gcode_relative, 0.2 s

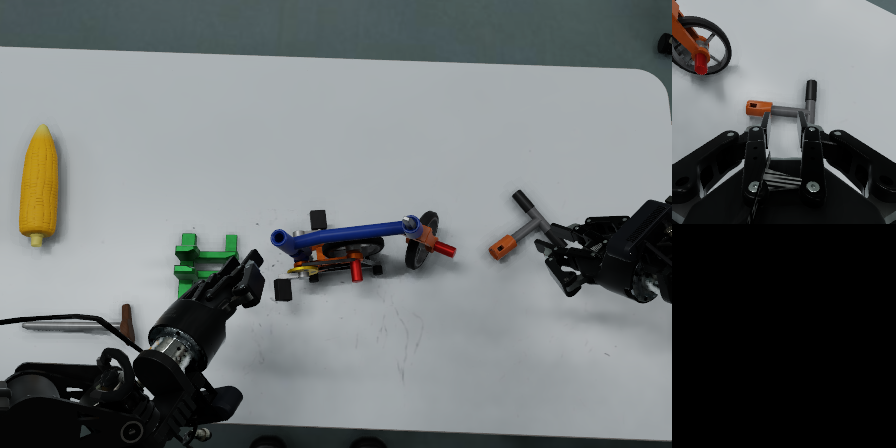R 445 -324 66, 48 52 -71, 69 -72 -6, 32. L 386 93 146, 75 -35 -55, -8 79 -61, 36. Camera 158 -27 1044, 30 0 -95, 1 -100 0

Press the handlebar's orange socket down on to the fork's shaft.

T1 G91 G1 X0.2 Y-6.8 Z-3.3 A-0.7 B0.7 C-1.3 S31.8
T2 G91 G1 X0.0 Y0.0 Z0.0 A0.0 B0.0 C0.0 S36.8
